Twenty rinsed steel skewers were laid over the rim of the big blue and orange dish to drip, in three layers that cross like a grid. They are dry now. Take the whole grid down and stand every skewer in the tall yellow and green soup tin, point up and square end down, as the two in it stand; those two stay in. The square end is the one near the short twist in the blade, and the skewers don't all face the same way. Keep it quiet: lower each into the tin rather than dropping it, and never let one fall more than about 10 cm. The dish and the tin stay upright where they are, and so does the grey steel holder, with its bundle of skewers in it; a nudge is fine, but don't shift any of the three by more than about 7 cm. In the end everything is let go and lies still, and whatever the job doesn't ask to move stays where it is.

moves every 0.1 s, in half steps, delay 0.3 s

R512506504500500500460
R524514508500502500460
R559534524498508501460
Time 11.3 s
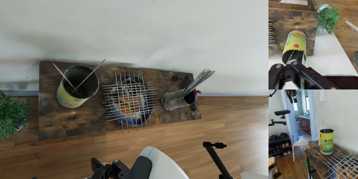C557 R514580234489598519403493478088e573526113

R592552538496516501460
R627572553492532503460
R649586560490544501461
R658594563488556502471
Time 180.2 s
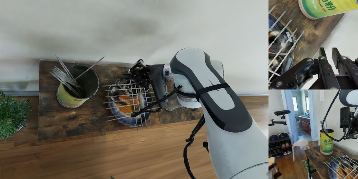C557 R571640309449585512430450551019e574536195

R580578542510428439500
R576580541507428442500
R574582542503430444500
R567586540501444455500
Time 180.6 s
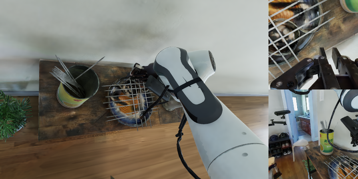C557 R582651313471595508407470519019e572540201

R562590537499460466500
R549574531498474477500
R541558526498484484500
R531536521500490487500
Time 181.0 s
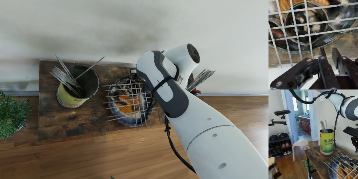C557 R590663317491599505401492489019e570547208

R523520517500492489500
R520510514501494491500
R519506512499494492500
R519502510499494492500
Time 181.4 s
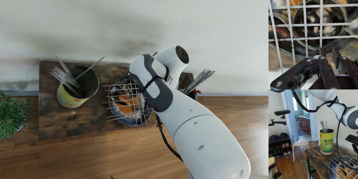C557 R593673319496600504402497483019e570553212

R518502509499494492500
R518500509499494492500
R518500509499494492500
R518500509499494492500
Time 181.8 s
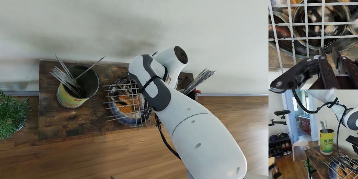C557 R593674319496600504402497482019e570554213

R515502507500496494500
R508502504
hold
hold
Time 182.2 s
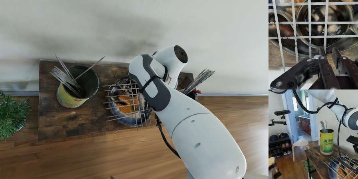C557 R595673320498600504402499481019e570555213

hold
hold
hold
hold
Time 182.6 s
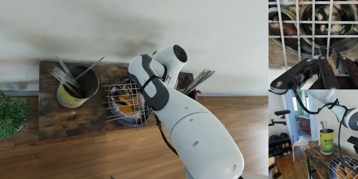C557 R596674320500600504402500480019e570555214

R502506495
R502512493500500500500
R502518493
R500520494
R498518494
R498514494
R497508497
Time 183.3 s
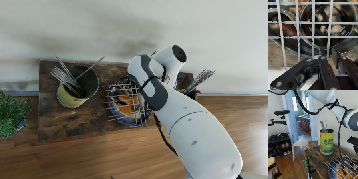C557 R596675320500600504402501480019e570556214

R497504497
R497502497
R497502497
R497502497
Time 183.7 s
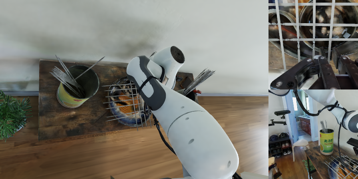C557 R596677320500600504402501480019e570557215

R496502495
R496502495
R494502496
R494500496
R495498498
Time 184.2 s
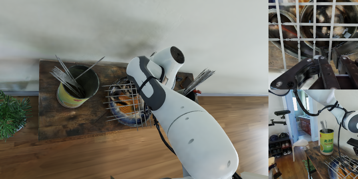C557 R596677320501600504402501480019e570557215

R497496499
R499496498
R499494498
R499494498
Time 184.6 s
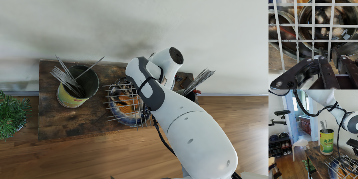C557 R596678320500600504402501479019e570557215

R499496498
R499496498
hold
hold
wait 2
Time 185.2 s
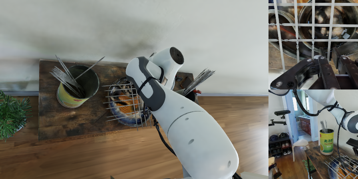C557 R596677320500600504402501479019e570556214

hold
R500500500499498503482
R500500500499500503482
R500500500499500503484
R500500500498500501494
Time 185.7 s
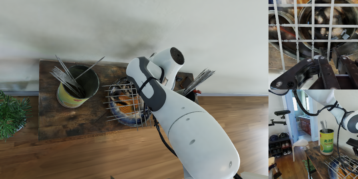C557 R596677319500600504402501479018e570556214

hold
hold
hold
hold
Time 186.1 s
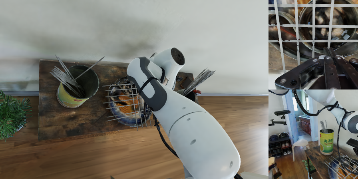C557 R596677319499600504402500479003e570556214

hold
R499498504
R499500504
hold
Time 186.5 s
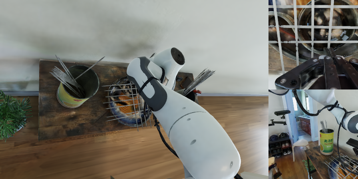C557 R596677319499600504402500479003e570556214

hold
R500492500
R500482500
R496448495500500500497
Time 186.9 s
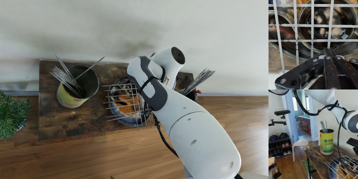C557 R595677319499600504402500479003e570556214

R492418488501498502497
R479376478503490509497
R470346468505480520497
R457326456509468531497
R447320447513462542497
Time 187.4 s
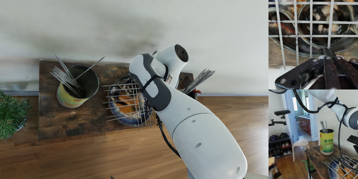C557 R594671320498600504402498478003e571553212

R441322442517458547497
R437328442521456548497
R431334444525456546497
R427340445527456546497
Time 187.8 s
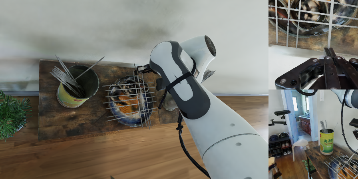C557 R588645318481598507408485463003e573542203

R422346447529458545497
R420348448531460544497
R419352450534464543497
R418354453536466542497
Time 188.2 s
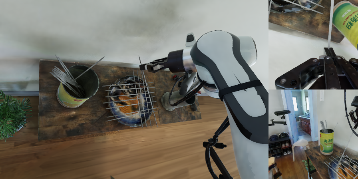C557 R577618312455589511426469441003e577533191

R413356452539468544497
R411360453541470543497
R406366455543474542497
R401370454544476542497
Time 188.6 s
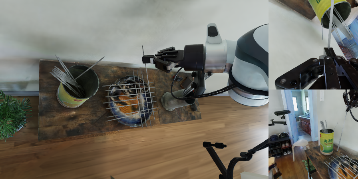C557 R563592306433573513448466421003e577528183

R393378455544480542497
R387386455545482543497
R375406459544486540497
R368424462543490538497
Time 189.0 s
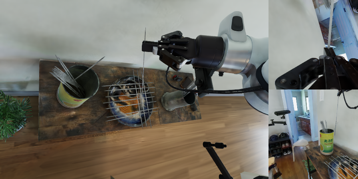C557 R547569301415551514470476408003e575525176

R373462471531496527497
R384492479521500518497
R418516491512506509497
R446526498506508504497
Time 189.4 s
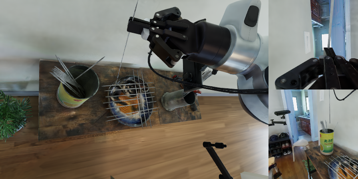C557 R527550295405528513484493401003e572522169

R480526503501510502497
R499522504500510500497
R508518506499510498497
R508516506499510498497
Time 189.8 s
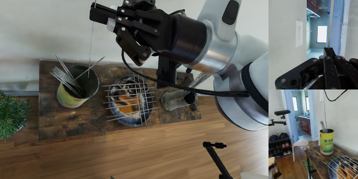C557 R512549293403520512487500401003e569521166

R508516506497510499497
R508516506497510499497
R508514504497508499497
R504508501
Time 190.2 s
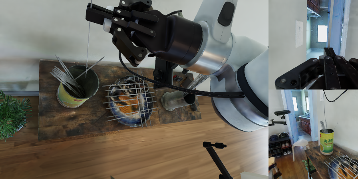C557 R511550293403520513486500401003e569521166

hold
hold
hold
hold
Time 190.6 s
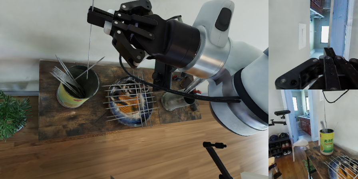C557 R512552293404520517483499401003e568521165

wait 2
R501510502
R503522501
R505552502
R507580502
R510612503
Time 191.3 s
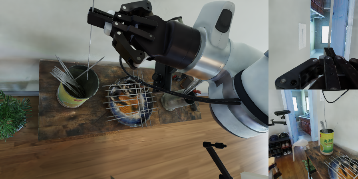C557 R512552293404521517482499402003e568521164

R511632502
R512642504
R512644504
R513642506
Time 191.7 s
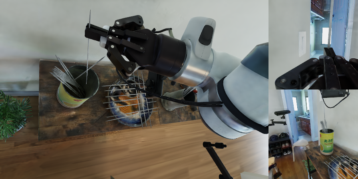C557 R513560292404521517482499402003e568521165

R513640506
R511638507
R511636507
R509624507
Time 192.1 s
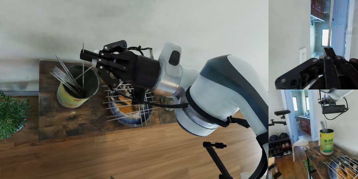C557 R516585292404521517482499402003e570523171

R509612507
R507592508
R505574509
R503552509
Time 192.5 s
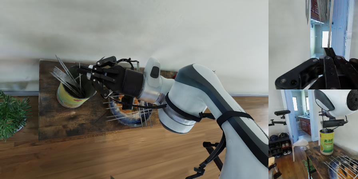C557 R518605291404521517482499402003e572526180

R501534510
R500518511
R500506511
R500500511
